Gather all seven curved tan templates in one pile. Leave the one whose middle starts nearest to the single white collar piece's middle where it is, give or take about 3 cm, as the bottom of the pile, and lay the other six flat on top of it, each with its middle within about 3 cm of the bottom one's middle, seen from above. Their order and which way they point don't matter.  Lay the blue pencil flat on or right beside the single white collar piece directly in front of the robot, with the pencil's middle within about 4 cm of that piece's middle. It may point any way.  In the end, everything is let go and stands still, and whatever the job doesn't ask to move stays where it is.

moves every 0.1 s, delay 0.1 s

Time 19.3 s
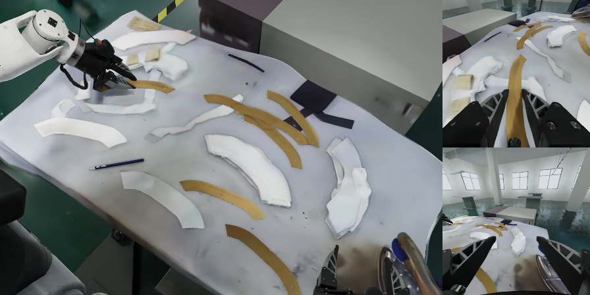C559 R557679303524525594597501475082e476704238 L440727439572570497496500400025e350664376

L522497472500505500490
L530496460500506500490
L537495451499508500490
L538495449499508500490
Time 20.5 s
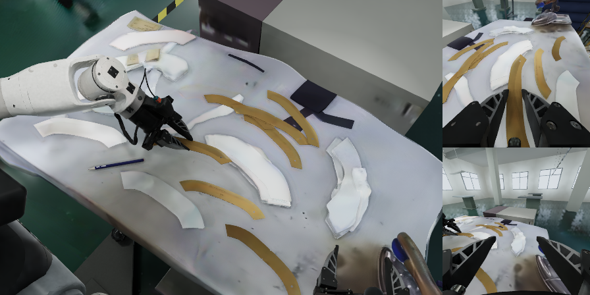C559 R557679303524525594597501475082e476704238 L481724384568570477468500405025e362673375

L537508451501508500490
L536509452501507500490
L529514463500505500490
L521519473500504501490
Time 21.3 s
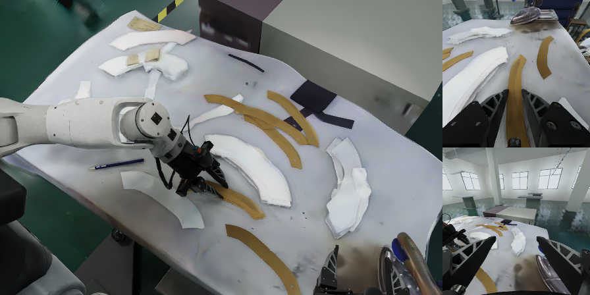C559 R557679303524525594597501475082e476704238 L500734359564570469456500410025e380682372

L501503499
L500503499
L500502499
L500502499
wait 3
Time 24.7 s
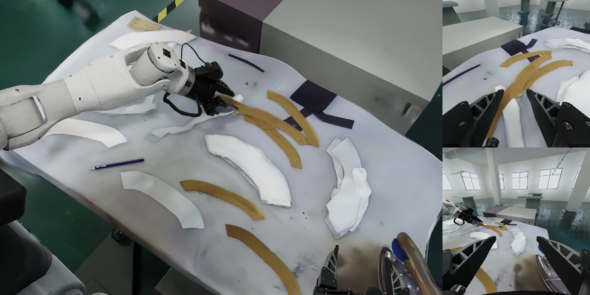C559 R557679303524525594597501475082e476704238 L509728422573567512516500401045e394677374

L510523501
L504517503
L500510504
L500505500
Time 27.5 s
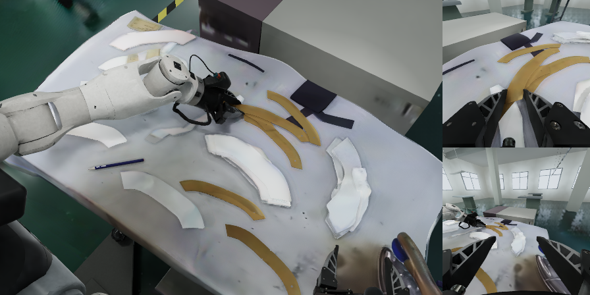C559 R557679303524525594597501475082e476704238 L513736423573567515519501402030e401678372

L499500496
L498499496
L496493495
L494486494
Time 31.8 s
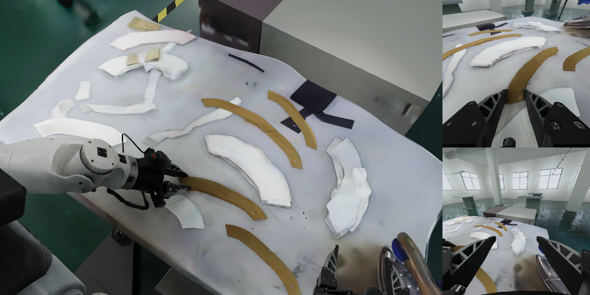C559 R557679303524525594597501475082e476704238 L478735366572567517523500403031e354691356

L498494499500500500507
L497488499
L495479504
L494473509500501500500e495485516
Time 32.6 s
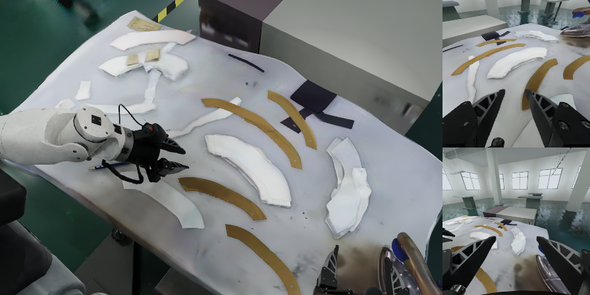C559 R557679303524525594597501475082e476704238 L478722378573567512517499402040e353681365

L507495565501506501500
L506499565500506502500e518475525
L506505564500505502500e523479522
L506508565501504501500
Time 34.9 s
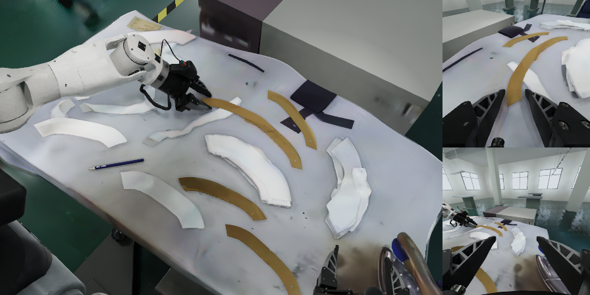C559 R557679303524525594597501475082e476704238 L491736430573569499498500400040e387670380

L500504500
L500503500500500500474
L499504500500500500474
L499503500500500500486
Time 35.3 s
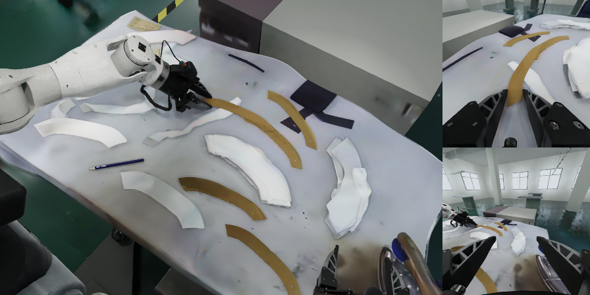C559 R557679303524525594597501475082e476704238 L492736430573568499498500400028e387670380

L499503500499500501488
L498498500499500501488
L498493500500500501488
L500481500
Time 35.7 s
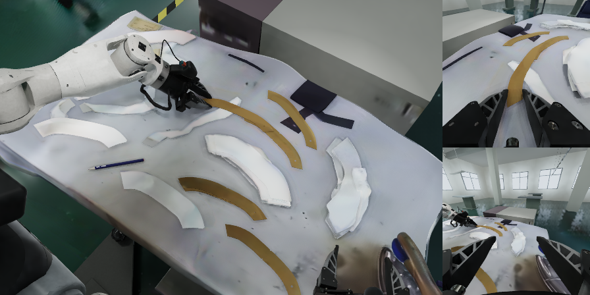C559 R557679303524525594597501475082e476704238 L491736430573569498498500400027e387670380

L502472500
L503474501
L502482500
L502491499
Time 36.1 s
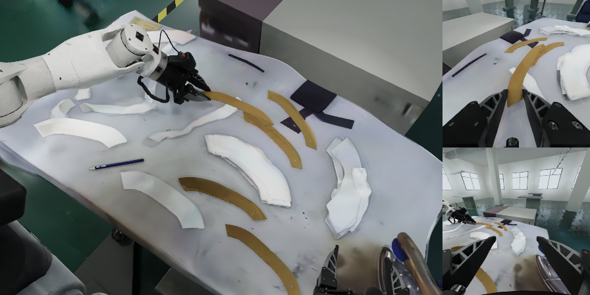C559 R557679303524525594597501475082e476704238 L491728430572569499498500400027e384668381

L502495501
L501497501
L501497501
L501498501
L501498501
L501498500
L501498500
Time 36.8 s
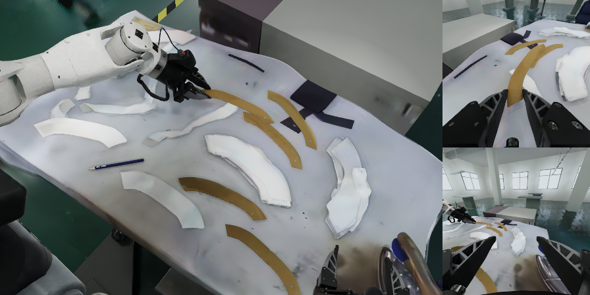C559 R557679303524525594597501475082e476704238 L491727430572569499498500400027e384667382

hold
hold
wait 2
L499499490
L497498481
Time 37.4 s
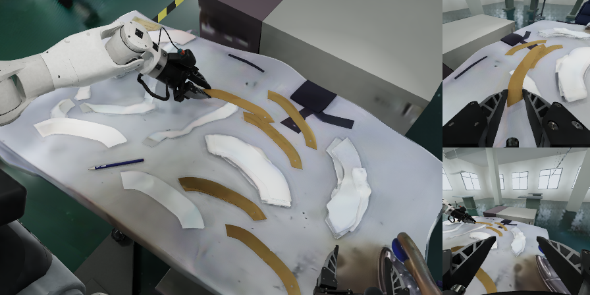C559 R557679303524525594597501475082e476704238 L491726429573569499498500400027e382667382

L494495462500499500490
L493492446
L493491433500500499490
L492491431500499499490
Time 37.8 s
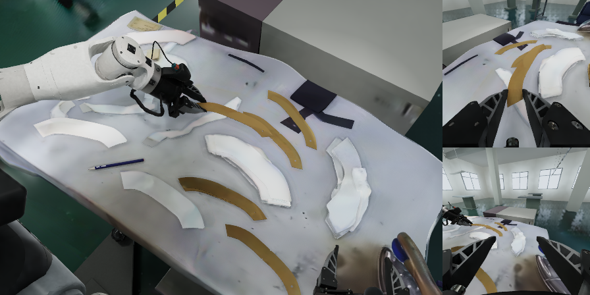C559 R557679303524525594597501475082e476704238 L488724414572569501501500400027e371671379

L491496430
L491500431500500499490
L490506432500499500490
L490508432500498500490
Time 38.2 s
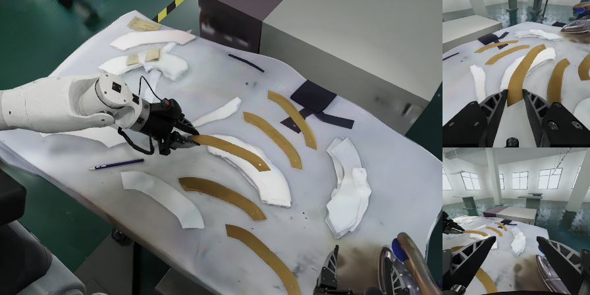C559 R557679303524525594597501475082e476704238 L484724387573569503504500400027e360677373

L492512443
L494516454e494508490
L496519475e497502497
L498519489
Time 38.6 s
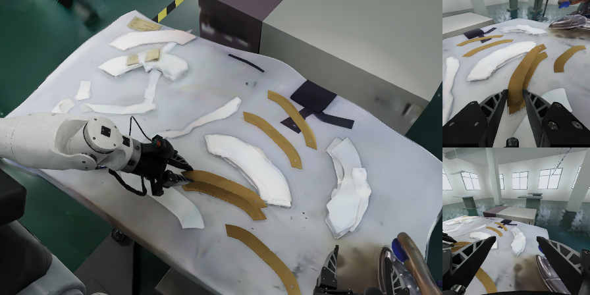C559 R557679303524525594597501475082e476704238 L481729366573568504506500400027e356682367

L498514500
L499508499
L500503499
L500502499
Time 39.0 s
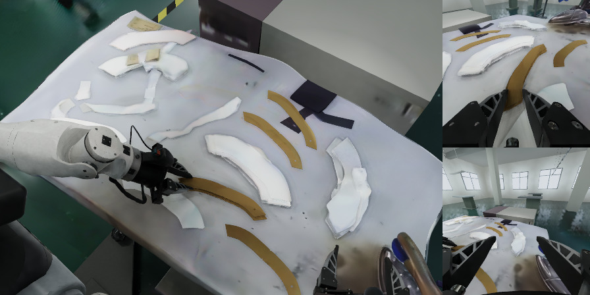C559 R557679303524525594597501475082e476704238 L480734365573569504506500400027e356682366

hold
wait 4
L500500500500499500514
L500500500500499500514
L498493500500500500510
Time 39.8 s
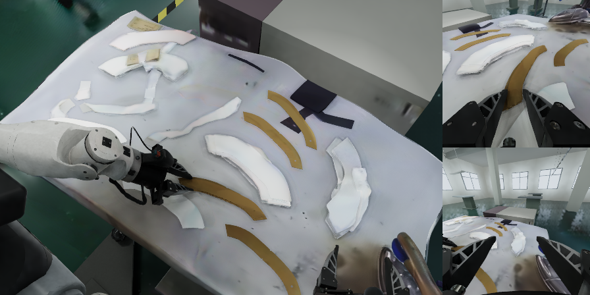C559 R557679303524525594597501475082e476704238 L480734365573569505506500400034e355682366

L497487500
L488478503
L480471503500499500500
L464474508500497500500
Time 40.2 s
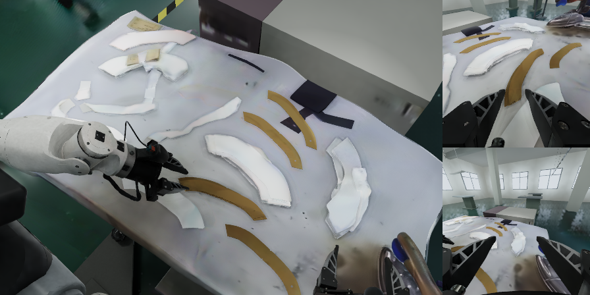C559 R557679303524525594597501475082e476704238 L476728365572569504506500400039e351678367

L453480509500497499500e454455499
L444488512501496500494e450441495
L441490512500496500494
L440498511500496501493
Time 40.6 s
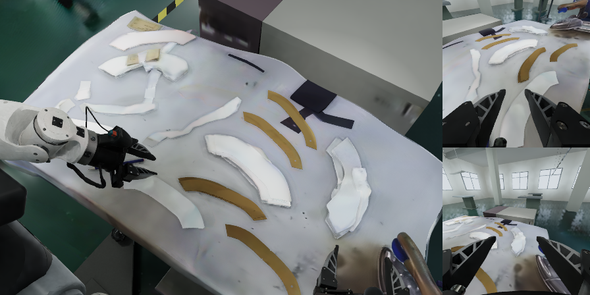C559 R557679303524525594597501475082e476704238 L456721371573568509512500401036e334659365

L441504512500496501495
L443511510499497501494
L445515511500497501500
L459513509500497501500
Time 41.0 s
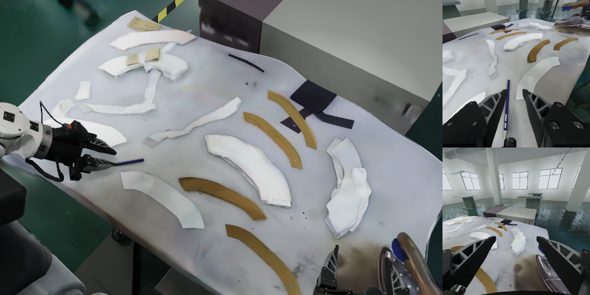C559 R557679303524525594597501475082e476704238 L433722376573568512517500401028e324632360

L473509507500497502500
L488504503
L496502501
hold
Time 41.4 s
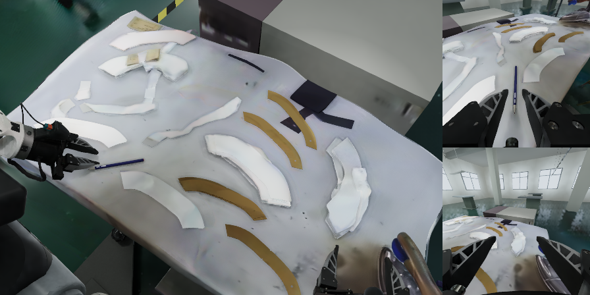C559 R557679303524525594597501475082e476704238 L423725378571569514519500402028e324624358

hold
L502504501
L504508502
L509516504500501500500
L513521505
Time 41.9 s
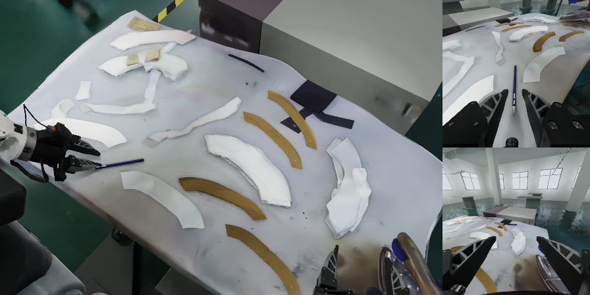C559 R557679303524525594597501475082e476704238 L425727378571569514519500402028e324628359

L512521504
L508519504
L503512504
L500506502
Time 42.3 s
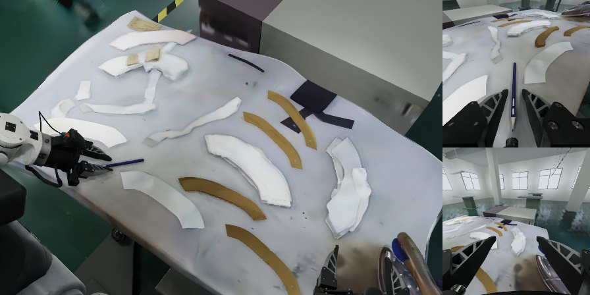C559 R557679303524525594597501475082e476704238 L429735379572569513518500402027e325639361

L500503501500500500473
L500502500500500500473
L499501500500500500487
hold
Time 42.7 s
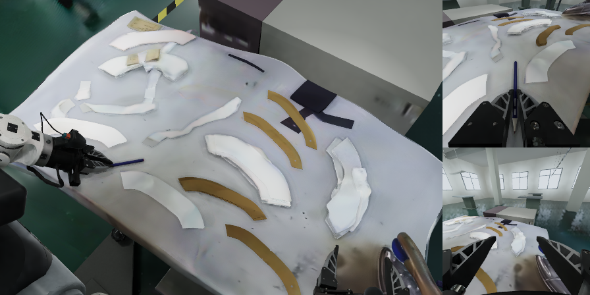C559 R557679303524525594597501475082e476704238 L429736380572569513518500402005e325640361

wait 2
L500501501
L500501501
hold
L499500500
L499495500
L500491500
L502482500
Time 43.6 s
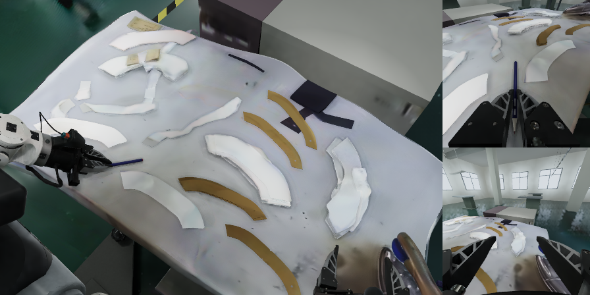C559 R557679303524525594597501475082e476704238 L429736380571569513518500402005e325638361

L502475500
L502478499
L503484498
L503491498
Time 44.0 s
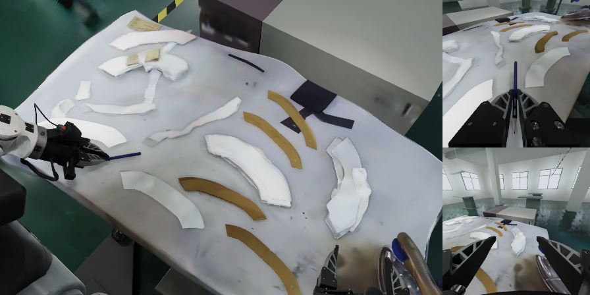C559 R557679303524525594597501475082e476704238 L429728380571569513518500402005e324633360

L502496499
L501498499
L501498500
L502498499
L502498499
L502498500
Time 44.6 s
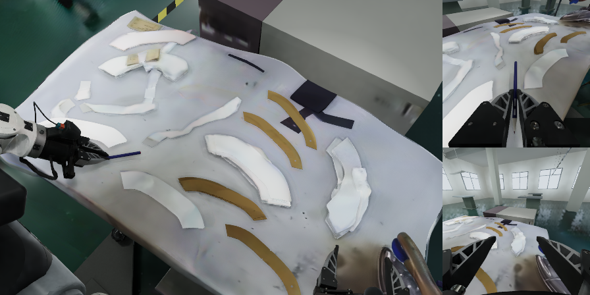C559 R557679303524525594597501475082e476704238 L429727380571569513518500402005e324631360

hold
hold
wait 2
L506499496500504500496
L511497493500508500496
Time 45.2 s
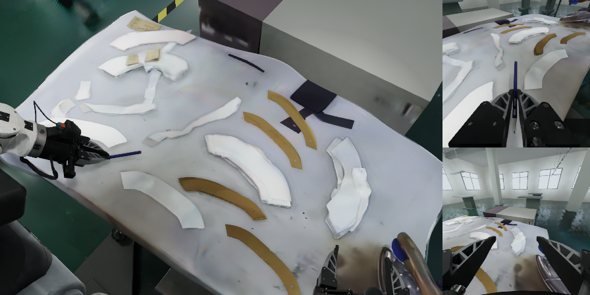C559 R557679303524525594597501475082e476704238 L430726379572569512517500401005e324632360

L523493489501515500496
L532490484501522500496
L539492481500525499496
L540496482501526500496
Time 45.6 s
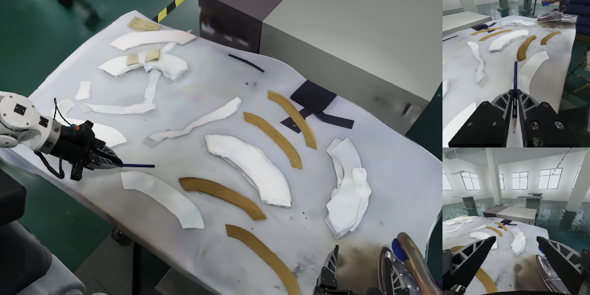C559 R557679303524525594597501475082e476704238 L440724372572569492490499400005e327642362

L540504482501526500496
L541509483500525499496
L531517487500519500496
L522521492500514500496
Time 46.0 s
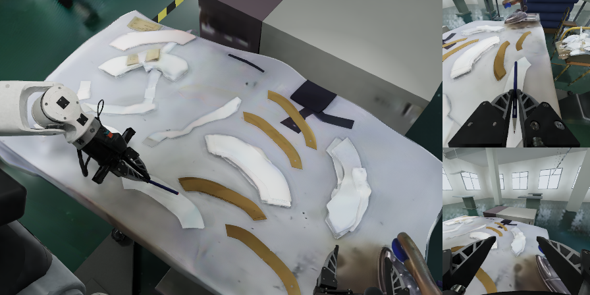C559 R557679303524525594597501475082e476704238 L457726363565568466454500411005e338664368

L511522496500507501496
L504520500
L500513501
L499508500
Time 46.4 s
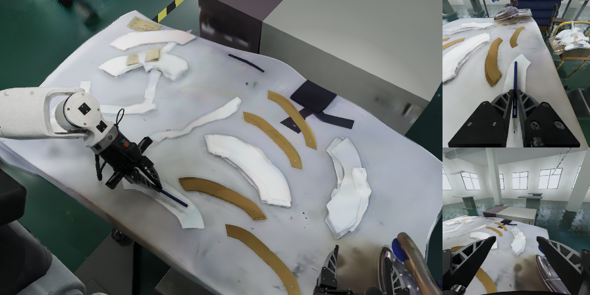C559 R557679303524525594597501475082e476704238 L461733361561569460446500416005e346671370

L499504501
L499503500
L499502500
hold
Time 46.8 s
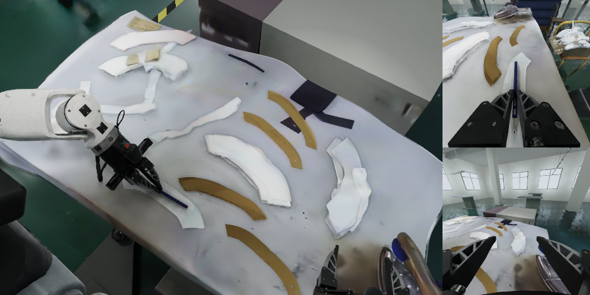C559 R557679303524525594597501475082e476704238 L461734361561569460446500416005e346671369

hold
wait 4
R495505503498497500500 L500500500500501500516
R491510505497494501500 L500500500500501500516
R482521511493487501492e506489472 L499493501500500500511
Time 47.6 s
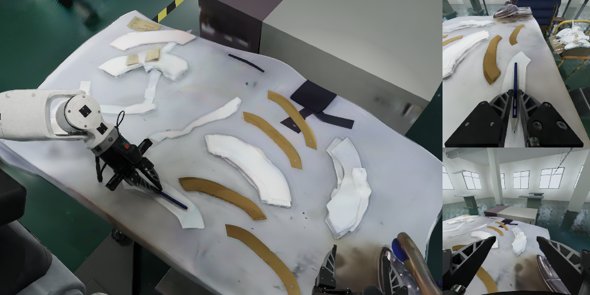C559 R556680304521526594598501478082e477703237 L461734361561569460445500416013e346671369

R474530516489482501492e511483464 L497487501
R468539517486479501489 L490475509
R465540519486476500492 L484468514500499500500
R465540519486476499489e525478478 L473469527500496500507
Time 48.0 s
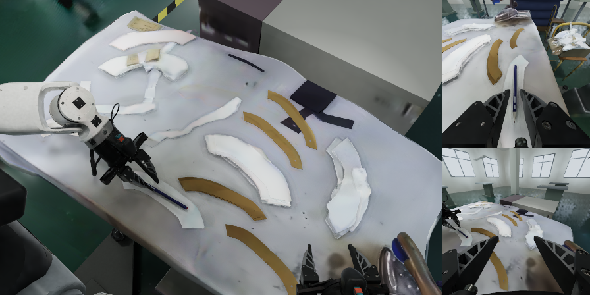C559 R545692310496540591600500504070e482697227 L458728363561569460446500416019e343667369

R465539519487477498492e528475479 L464474533500495499507
R465542518486477497489 L458478541501494500510
R465540519487476496493 L457479541500494500506
R467535519489477494491 L456479544500494500509
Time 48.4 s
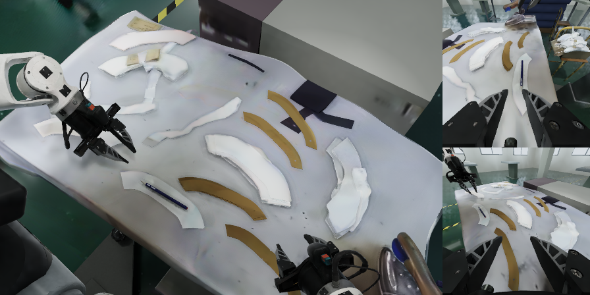C559 R531708318469557576593500538056e493689221 L443717378564568465452500412030e332653367

R469533517490479494494e535476503 L455480544500493501507
R478523512493485496494e531475500 L456480544501493501509
R486517506494490497500 L455480544501493500506
R493508504498495499500 L457480543500493500508
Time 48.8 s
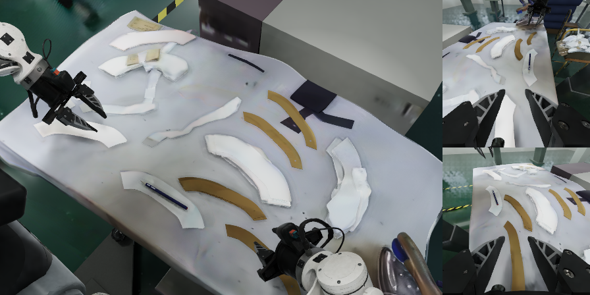C559 R521719324457568559580500560047e504681222 L425708395567568471461500408041e326640363

R498502502e509487496 L459481541500494500506
Re510483492 L471486530501495500506
R500502497 L480491521501496500500
R499502498 L492494509
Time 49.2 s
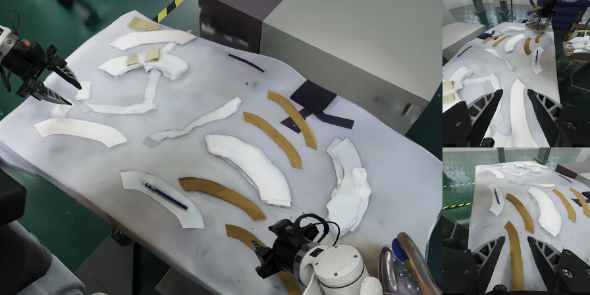C559 R520720325455569557578500562047e508678222 L411702410569569477468500405049e324634360

L497497504
hold
hold
hold
